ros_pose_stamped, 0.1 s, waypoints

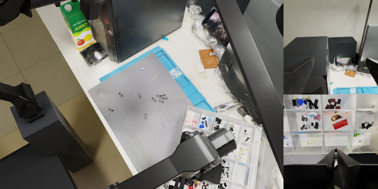R 321 -240 156, 0 0 -100, -74 -67 0, 2. L 359 226 455, 98 0 -19, -1 -100 -3, 86. Camera 160 -288 948, 21 36 -91, 86 -51 0
right_pose: {position: {x: 0.3206, y: -0.2402, z: 0.1557}, orientation: {x: 0.914, y: -0.406, z: -0.001, w: 0.002}}
right_gripper: {position: 0.0025}
left_pose: {position: {x: 0.3591, y: 0.2263, z: 0.4550}, orientation: {x: -0.772, y: 0.011, z: -0.635, w: 0.009}}
left_gripper: {position: 0.0855}

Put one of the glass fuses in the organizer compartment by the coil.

right_pose: {position: {x: 0.3210, y: -0.2405, z: 0.1560}, orientation: {x: 0.916, y: -0.402, z: 0.000, w: 0.002}}
right_gripper: {position: 0.0000}
left_pose: {position: {x: 0.3588, y: 0.2261, z: 0.4556}, orientation: {x: -0.772, y: 0.011, z: -0.636, w: 0.009}}
